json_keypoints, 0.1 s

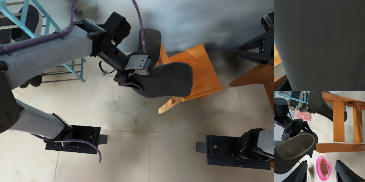R 260 -235 664, 14 89 -44, 22 -46 -86, 35. L 196 35 570, -32 -69 -65, -95 28 16, 54. Camera 3 3 1079, 29 10 -95, 8 -99 -8
{"right": {"points": [243.1, -341.3, 717.3, 253.7, -222.1, 688.2, 265.9, -247.6, 640.8]}, "left": {"points": [234.2, 117.3, 647.8, 161.2, 45.1, 575.7, 230.8, 24.2, 563.7]}}

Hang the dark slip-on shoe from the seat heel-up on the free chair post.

{"right": {"points": [243.1, -341.3, 717.3, 253.7, -222.1, 688.2, 265.9, -247.6, 640.7]}, "left": {"points": [227.8, 112.3, 628.0, 151.4, 31.4, 580.1, 179.0, 20.1, 566.4]}}
